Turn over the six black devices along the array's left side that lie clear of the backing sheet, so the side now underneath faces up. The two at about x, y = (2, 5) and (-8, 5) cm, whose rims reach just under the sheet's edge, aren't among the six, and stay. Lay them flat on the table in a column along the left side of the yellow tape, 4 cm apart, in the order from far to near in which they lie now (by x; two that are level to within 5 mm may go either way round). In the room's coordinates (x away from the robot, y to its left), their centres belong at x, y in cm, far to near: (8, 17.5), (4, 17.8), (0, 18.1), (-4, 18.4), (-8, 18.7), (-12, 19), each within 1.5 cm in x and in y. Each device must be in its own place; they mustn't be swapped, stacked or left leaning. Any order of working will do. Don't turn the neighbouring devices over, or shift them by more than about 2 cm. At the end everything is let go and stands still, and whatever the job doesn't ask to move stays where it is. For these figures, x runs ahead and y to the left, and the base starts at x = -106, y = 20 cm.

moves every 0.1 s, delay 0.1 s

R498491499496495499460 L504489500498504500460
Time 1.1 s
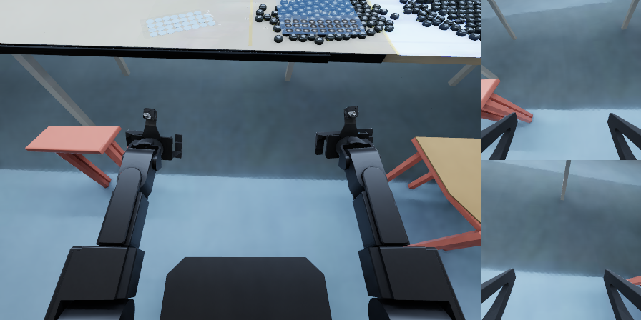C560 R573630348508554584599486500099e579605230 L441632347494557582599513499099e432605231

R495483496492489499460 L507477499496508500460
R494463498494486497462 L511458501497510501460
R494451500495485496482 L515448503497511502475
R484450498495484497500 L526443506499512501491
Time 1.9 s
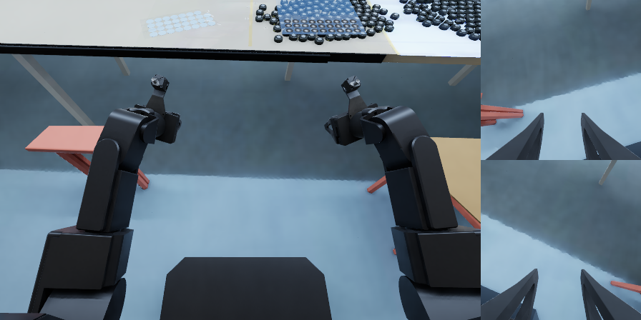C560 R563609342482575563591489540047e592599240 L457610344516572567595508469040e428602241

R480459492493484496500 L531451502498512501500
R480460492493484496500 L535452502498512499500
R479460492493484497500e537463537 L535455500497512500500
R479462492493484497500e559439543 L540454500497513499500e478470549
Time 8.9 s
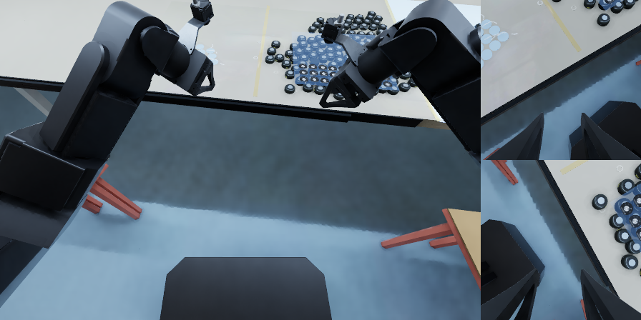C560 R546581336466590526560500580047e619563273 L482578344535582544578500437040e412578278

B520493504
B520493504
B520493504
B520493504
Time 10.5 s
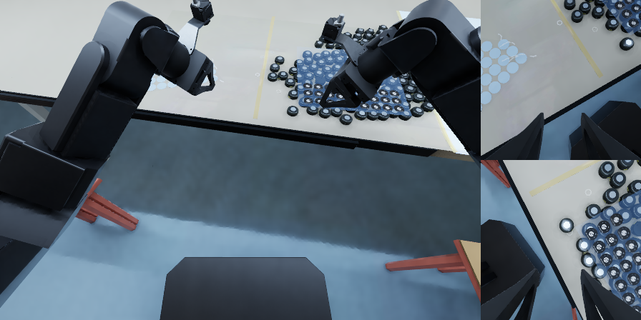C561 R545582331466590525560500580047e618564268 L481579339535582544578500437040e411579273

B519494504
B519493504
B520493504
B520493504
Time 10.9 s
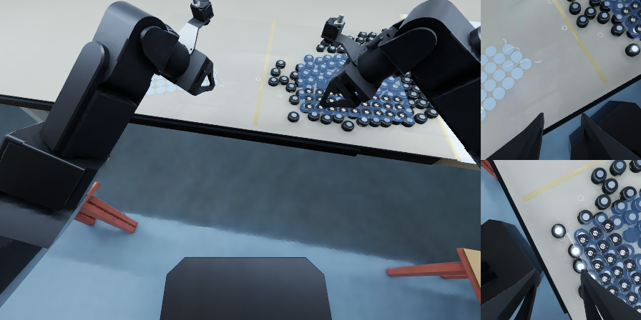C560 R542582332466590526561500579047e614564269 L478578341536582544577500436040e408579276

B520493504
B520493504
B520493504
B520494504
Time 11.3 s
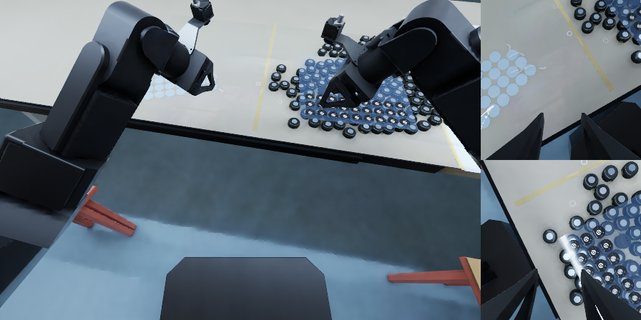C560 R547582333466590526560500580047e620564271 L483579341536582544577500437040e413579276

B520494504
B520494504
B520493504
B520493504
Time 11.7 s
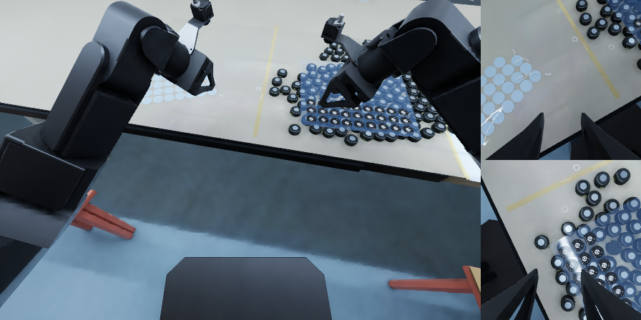C560 R546580337466590525560500580047e619562275 L482577344535582545578500437040e413577278

B520493504
B520493504
B520493504
B520493504
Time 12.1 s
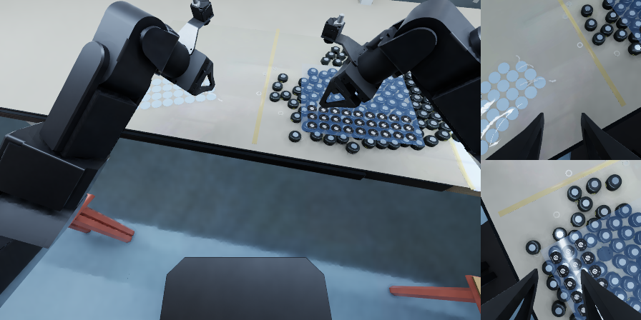C561 R545580335466590525559500580047e618562273 L481577342535582545578500438040e412577276

B520493504
B520494504
B520494504
B520494504
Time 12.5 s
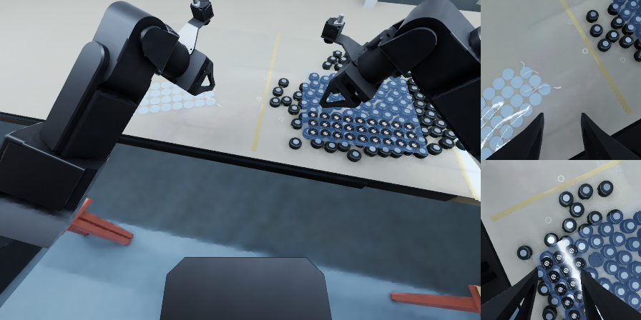C559 R546579333465590525558500581047e619560272 L481575340535582545579500439040e413575273

B520493504
B520493504
B520493504
B520493504
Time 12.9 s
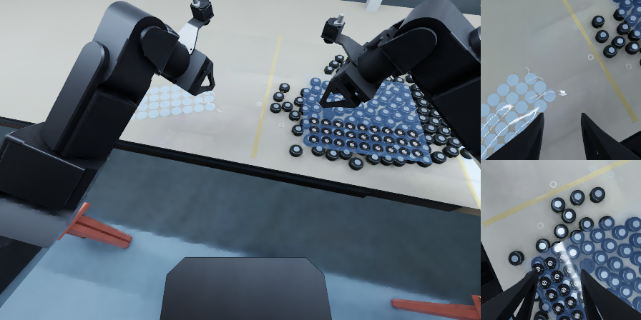C560 R547581335466590525559500580047e620563273 L483577342535582545578500438040e413578276

B519493504
B519493504
B515495503
B510496502
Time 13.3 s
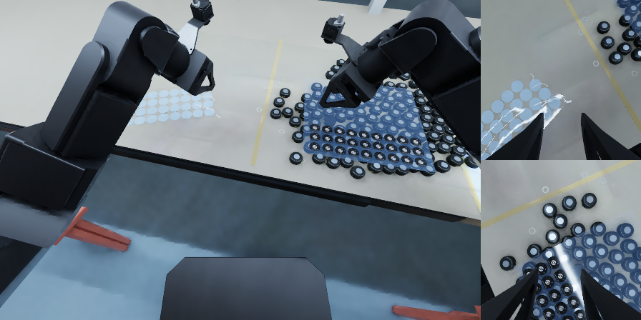C560 R546582334466590525560500580047e619564272 L482579342535582545578500437040e412579275

B506498501
hold
hold
hold
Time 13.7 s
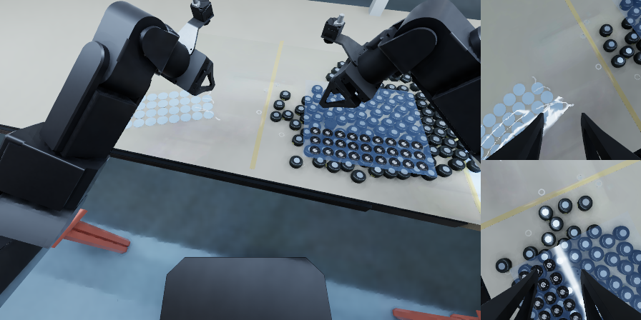C560 R546581335466590525559500581047e620563274 L482578342535582545578500438040e413578275

R492504507500498499489 L505497501496500494500
R485509514499497498489 L510495501493499489500
R476515521498496497494e485488529 L511493505492497487500e500493508
R470515523498495498500e482483533 L518491504492499486500e500490511
R479513520498496496500 L511494504495499493500
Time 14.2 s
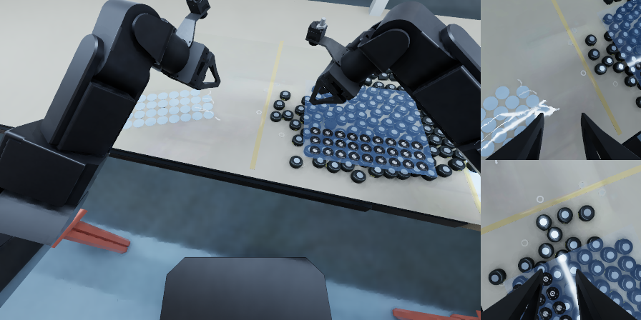C560 R541585340467591523556499583036e616561279 L487576342548579537578482440040e414577276

R478516519498497498500 L508497503493498492500
R476518518498496498500e481488525 L512497502492498490500e499493506
R477517517498497498500e483482525 L514494503494499489500e497490508
R490508512499498497500 L507497503498500497500
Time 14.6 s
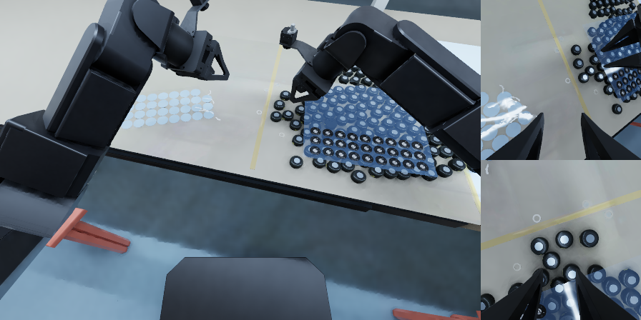C560 R532591347468593520551499586036e609558288 L492573342558575531575465443040e414575279

R491509509 L501500503496498497500
R489512506499498499500 L502500503495498495500e493490504
R488513506499497499500e490487513 L506498502495499493500e491486506
R490509506e493483513 L500500504498499498500
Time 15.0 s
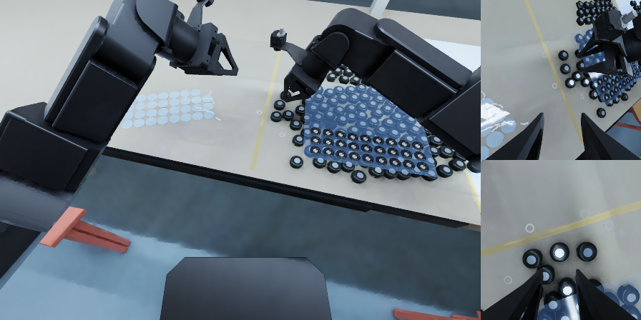C560 R529595351469593518549500587036e606554293 L496571342565571527571456445040e414573281

R497505507500498497500 L499501503497499498500
R497506505 L502501501497499498500e494491503
R496507503 L502500502498499498500e492488504
R493506501 L499500502497499497500
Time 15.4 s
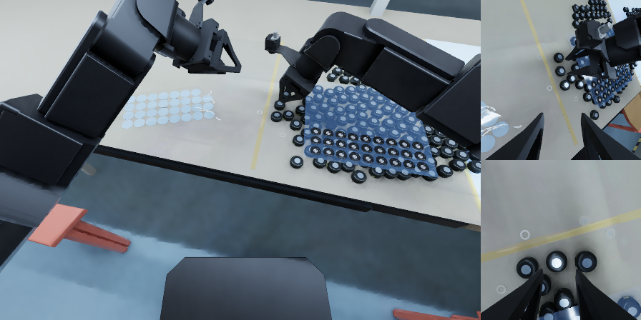C560 R528597353470594517548499588036e604550296 L497570343568569525569451447040e412569283

R495507500e497492505 L500500502494498492500
R497508499e498491505 L502501503494498492500
R500504499 L501503502496499495500e499500499
L504506499497500498500e499499500
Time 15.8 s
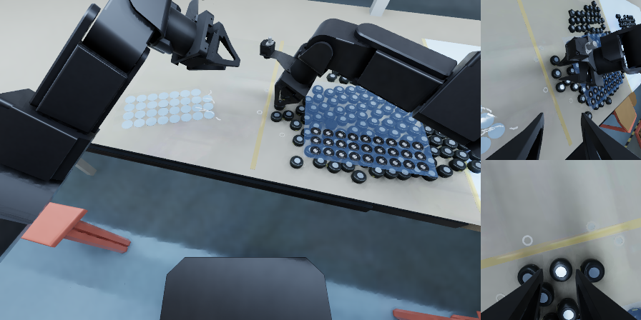C560 R526600352470594517547499588036e603549297 L497568344573564523566443451040e411568283

L501506499
L499503501
L498502501
L498502501
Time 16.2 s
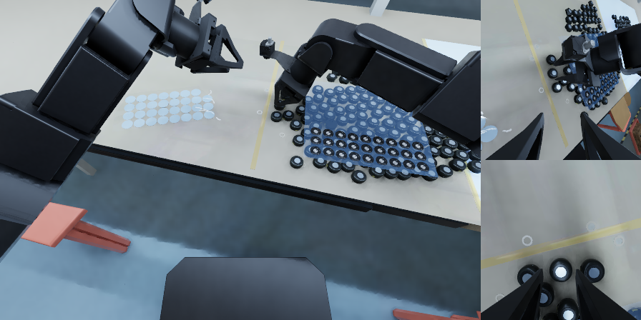C560 R526600352470594517547499588036e603549297 L498569343574564522565441451040e411568283

L499502501
L499502501
L499502500
hold
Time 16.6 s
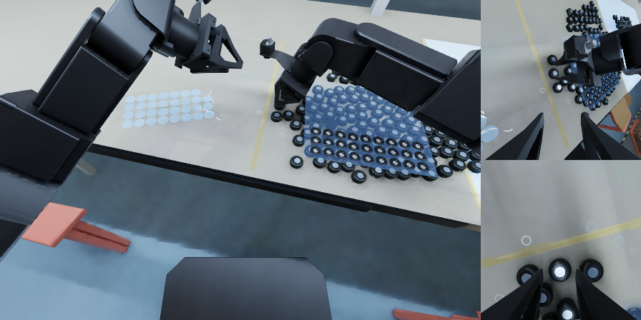C560 R526600353470594517547499588036e603549297 L498569344574564522565442452040e411568283

hold
R500505500
R500509500
R502512499
R502512498
R501512497
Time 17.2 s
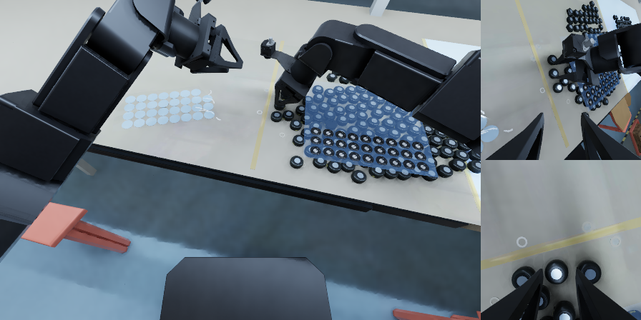C560 R526601354470593518548498588036e603549297 L498569344574564522565442452040e411568283

R500513496
R501513496
R500511496
R499510496e499500501
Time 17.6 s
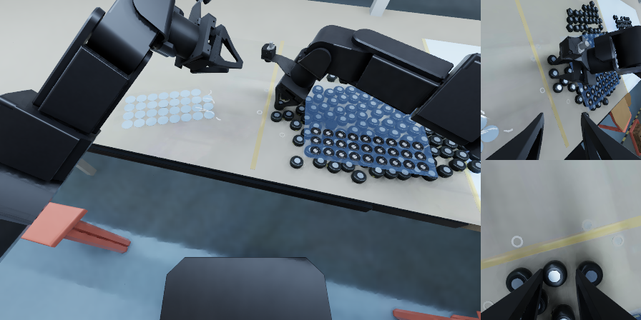C560 R527603354470594518548498588036e603549297 L498569344574564522565442452040e411568283

R499508496e499500501
R501505497
R500503498
R500503498
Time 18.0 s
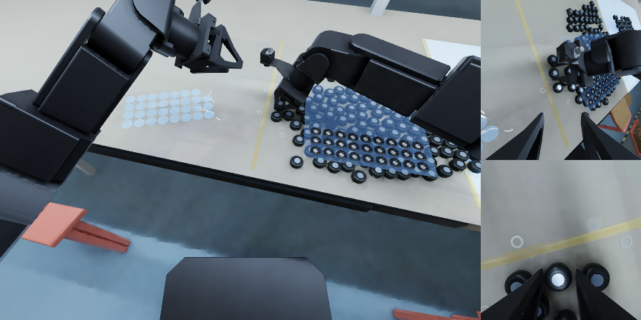C560 R526605353470594518547499588036e603549297 L498569344574564522565442452040e411568283

R500503498
R500503498
R500502499
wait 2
R500501500499500500478
R501501500500500499478
R501501501500501499487
R501501501500501500491
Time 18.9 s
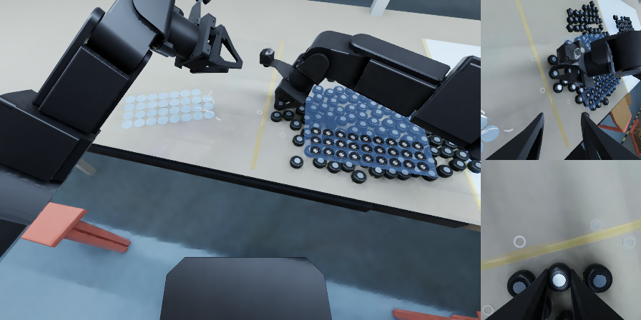C560 R526605353469594517547499588024e603549297 L498569344574564522565442452040e411568283

R500501501500500500491
R501501501500500500491
R499488502 L501500500498499496514
R496476503 L503499499496499493514
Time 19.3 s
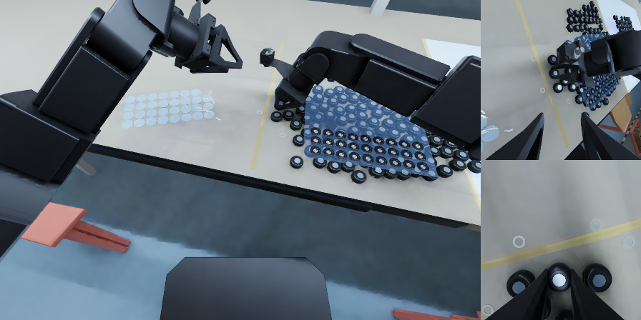C560 R526605353470594517547499588024e603549297 L498569344574564522565441452043e411568283

R493471501504500507490 L505501497493499491509
R491470499510499514490 L507503497492499490500
R491473491511497518490 L509502497492499489500e504510495
R500479487510499518490 L512501496493500488500e506510495
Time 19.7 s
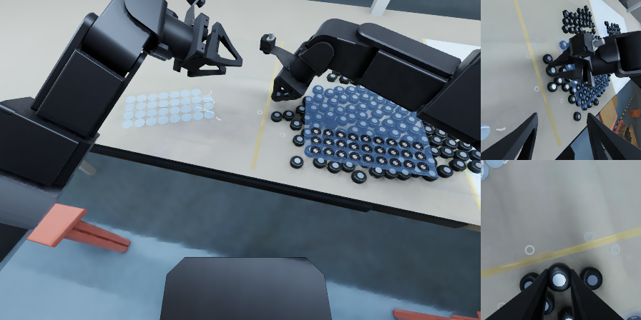C560 R523597353460589522548499588024e605548296 L498569343580557519559431458053e410570281

R499481486510499518490 L512502495493500490500
R495478485511498519490 L512502495492499489500
R494477485511499519490 L514500495492500488500
R496478484510499518490 L513500495493500488500
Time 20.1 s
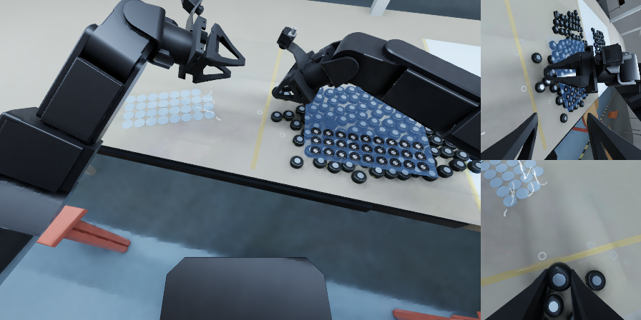C560 R522591350440572533548500588024e614553287 L500569342586548516550421465053e412574278

R496479483510499518490 L512501497493499488500
R497478485511499518490 L512501496492500488500
R496478484511499518490 L513500496492500488500
R496479484511499518490 L512500496492499489500
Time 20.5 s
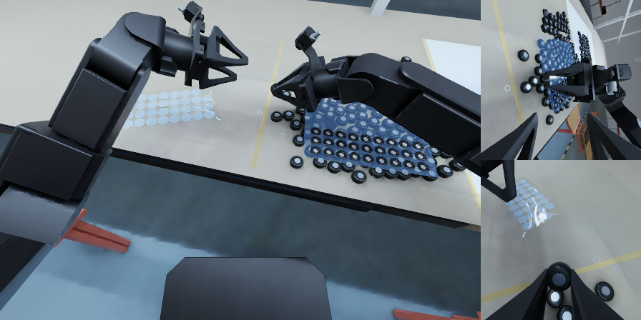C560 R521585346424550542548500588024e619558279 L502568341592536513539412473053e415579276

R496478484511499518490 L512500496492500488500
R497479484510499518490 L512500495493500488500
R497479485510499518490e502519479 L511501497493499488500
R496479485511499518490e499521480 L512500495492500488500
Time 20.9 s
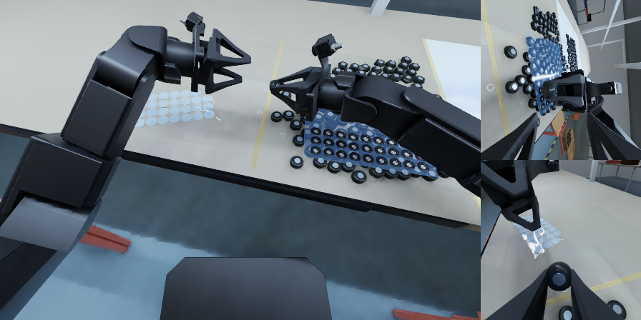C560 R519579341414523547548500588024e621563272 L504568340596525512527405482053e418583273

R494478486510500519490 L512500496492500488500
R490477485510499519490 L512499496492499488500
R486476485511498520490 L511500496492499488500
R485477486511498520490 L511500496493500488500
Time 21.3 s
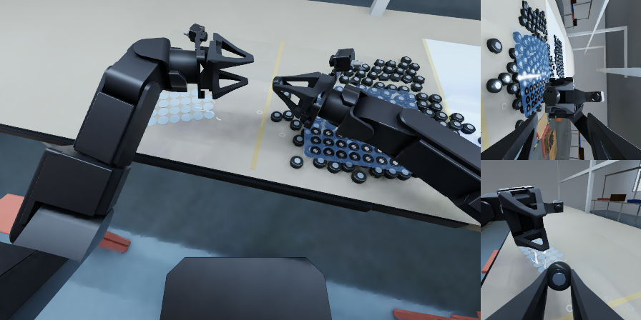C560 R518573337413495549549499587024e620570266 L506568339599512511513401490053e422588270

R489483492509499518490 L510500497493499489500
R492489497508500517490 L510500497493499489500
R497495502505501509490 L514500494495500493500
R500499502501501503490 L516501493497501496500
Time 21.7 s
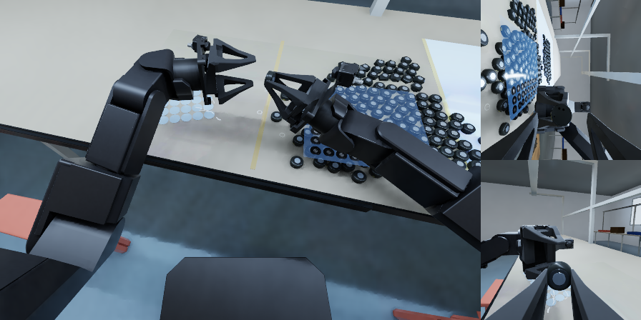C560 R514568334416469544547499588024e615576264 L508568338599501512502400498053e426592266

R502495501 L516498492
R502495501 L515499493
R502495501 L515499493
R502495501 L515499491
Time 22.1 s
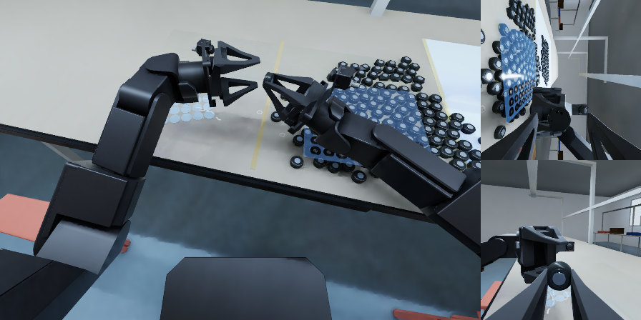C560 R514568334416468545547500588024e614577264 L510568338599500513500400500053e429593266

R500496500 L515498491
R499498499 L516498490
R499498499 L515498491
R499498498 L512498492
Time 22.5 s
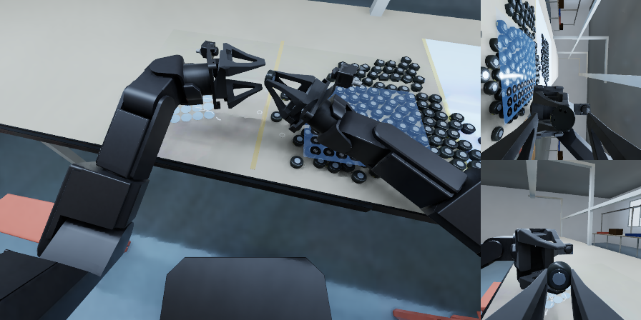C560 R514568335417467545548499588024e614577264 L512568336599500513500400500053e430594265

R499498498 L510499494
L509499495
L509498495
L509498495
L509498495
L507499496
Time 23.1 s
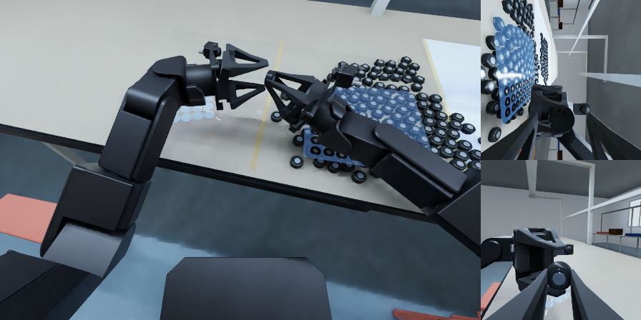C560 R514568335417467545548500588024e614578264 L514568335599499513499400500053e431594265

L503500498
hold
hold
hold
L500500500500500500461
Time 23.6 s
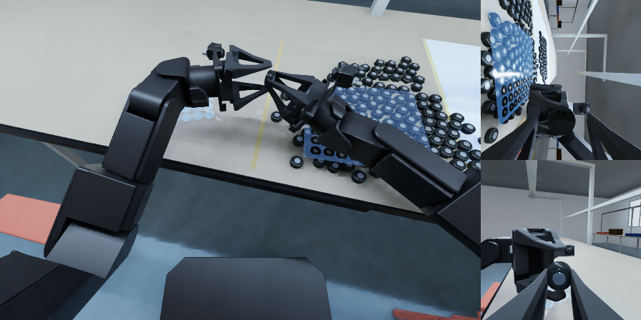C560 R514568334417467545548500588024e614578264 L515568335599499512499400500053e432594265

L500500500500499500461
L500500500500500500474
L500499499500500500491
L500500500500500500491
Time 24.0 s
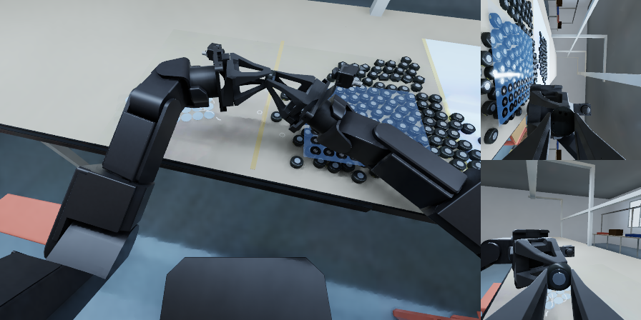C560 R514567334417467545548500588024e614578264 L515568335599499512499400500025e432595265

L500499500501500500490
R500501500500500500518
R500501501500500500518
R500501501500500500514
hold
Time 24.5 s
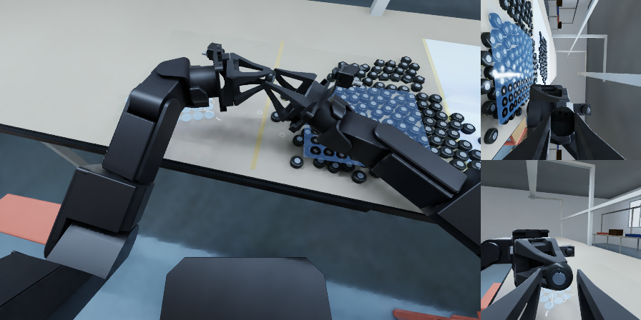C560 R514567334417467545548500588039e614578264 L515568335599499512499400500025e432595265

hold
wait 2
R509501496 L491500505
R517500490 L482500510
R519505488498498493500 L481505514502499506490
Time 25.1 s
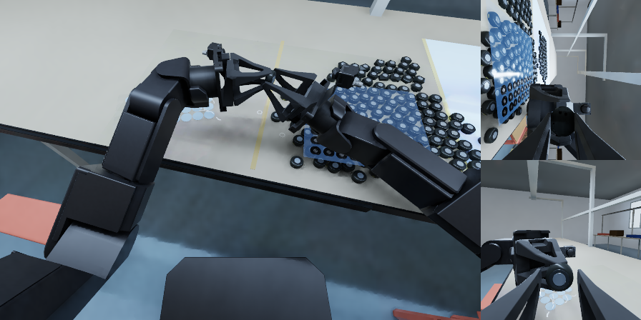C560 R514567333417466544547500588039e615577263 L515567334599498511498400500025e431594265

R519508488497497486500 L481509519505498513490
R516507490498496482500 L484510519509498517490
R511505488498494482500 L490510517510499518490
R509504488498494482500 L493513514508500518490
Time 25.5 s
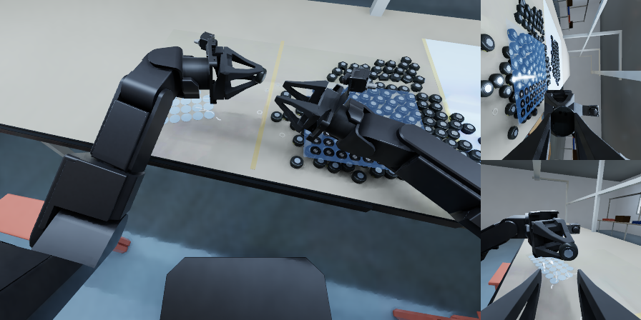C560 R520571329410484542543496590039e622571261 L511570339598512513514401491025e427590270

R509508487497494481500 L492513515508500518490
R509509486497493481500 L491512516509499518490
R509508488497493482500 L491513516509499518490
R509509489497494482500 L492513515509499518490
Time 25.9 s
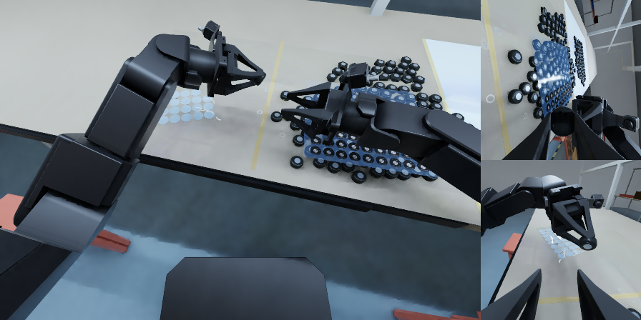C560 R522576325406510534533490594039e628562262 L511575343593534515536409479025e423584276

R508509488498494481500 L492512516509499518490
R509509487497494481500 L492512515509499518490
R509509488497494482500 L491513516509499518490
R509510489497494482500e503487506 L491513515508499518490e497485513
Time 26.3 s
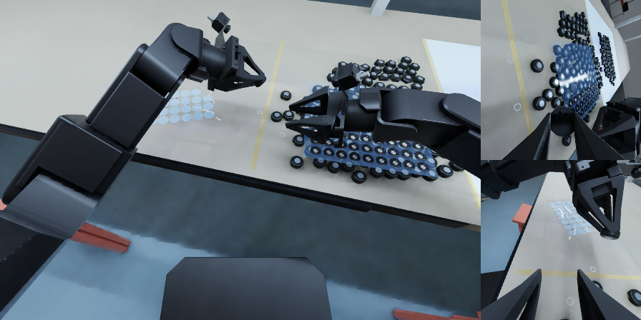C560 R525581321410536525522488597039e630556265 L512580347583552520556424467025e422577282

R509511488497494481500e502489507 L491513516508498518490e499485513
R507509489497494482500 L494512514508498516490
R505508489497494483500 L496512513509500517490
R505510489498494483500 L496512514509500517490
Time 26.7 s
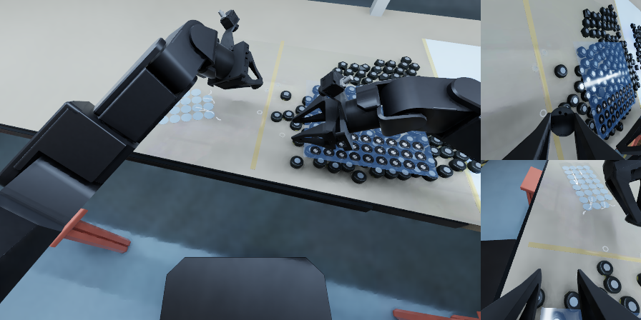C560 R528586317422561516511488599039e630552269 L511585351568568529572444460025e422572287

R505511488497493482500 L495512514509499517490
R503511488496493482500 L496512513509499517490
R500509490497493483500 L498512512508499517490
R500511489496493484500 L501511511508500516490
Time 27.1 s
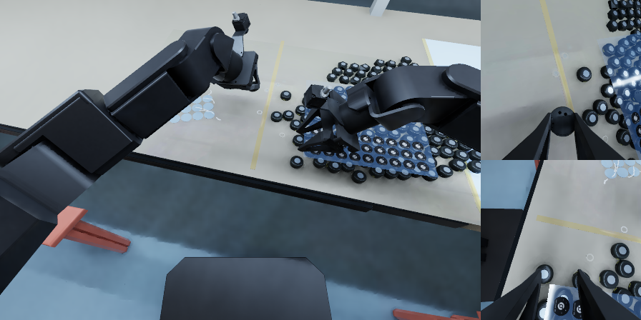C560 R532592314441580508501491600039e628548274 L509591355550578539584469455025e424567292

R500511490496493485500 L502509509508501515490
R499507494498495490500 L500507507505500510490
R500506497498497492500 L499506506504499509490
R503508497498497490500 L497505507505499509490
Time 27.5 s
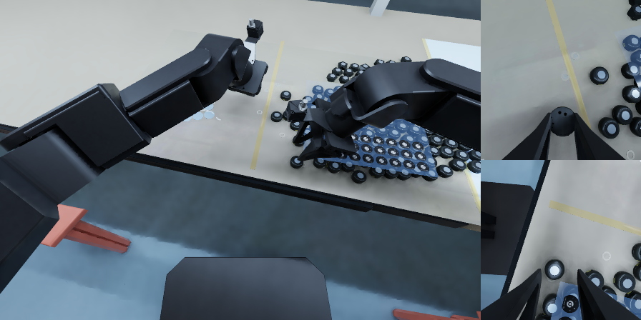C560 R532595310456590500492496600039e623546281 L510595357536581546587488452025e427564296

R501508498498497490500 L500505505504500509490
R500505500498498494500 L499502505503499506490
R501506502 L499503505
R503508503 L498503506
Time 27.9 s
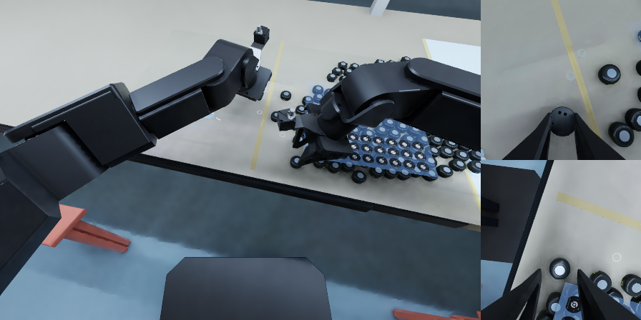C560 R532597309465594497488499599039e621546284 L510597357528582549588498452025e429563297

R503509502 L496505505
R502507501 L497504504
R502505500 L498503503
R501505499 L498502503
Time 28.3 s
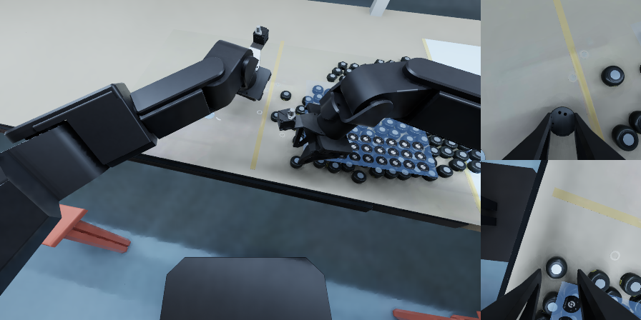C560 R532598310466594498488498599039e621546284 L510598358528582550588499453025e430563297

R501505499 L498501503
R502505499 L498500503
R502505499 L499501502
R502504500
R501503500
hold
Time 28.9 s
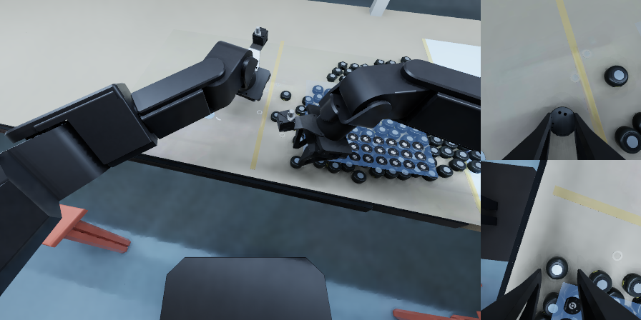C560 R532599310466594497488499599039e620546284 L509599359527582550588499453025e430563297

hold
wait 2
R500505498 L500502500
R499508496 L501504499
R499509494 L501505498
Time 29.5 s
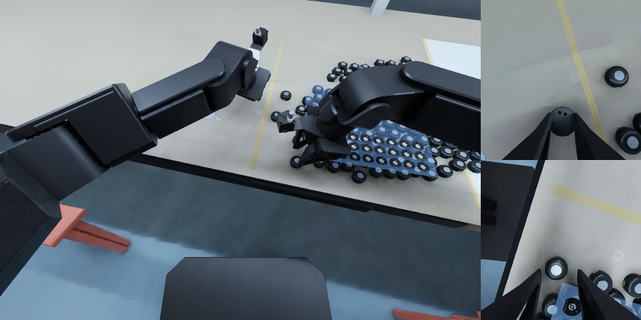C560 R532600310467594497488499599039e620547284 L509599359527582551588500453025e430563297

R499505497 L502503498
R498504499 L501506498
R498505500 L500509499
R499506499 L499511498
